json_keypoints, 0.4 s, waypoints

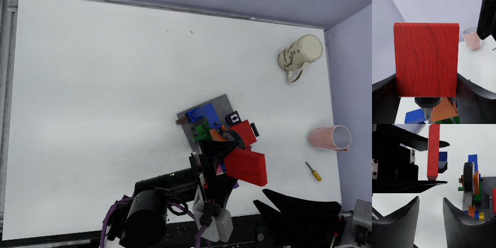R 200 -44 324, 77 61 -18, 52 -77 -36, 31. L 275 2 302, 24 -94 24, -84 -32 -43, 64. Camera 297 199 700, 12 -23 -97, -2 -97 23
{"right": {"points": [107.5, -117.1, 346.1, 186.9, -24.5, 333.7, 213.4, -63.6, 315.2]}, "left": {"points": [246.4, 114.7, 272.8, 239.5, -11.8, 283.7, 310.2, 15.2, 319.6]}}

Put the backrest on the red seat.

{"right": {"points": [127.9, -100.6, 342.7, 211.4, -10.8, 336.3, 237.0, -51.0, 315.9]}, "left": {"points": [246.4, 114.7, 272.8, 256.6, -5.2, 292.5, 293.1, 8.7, 311.0]}}
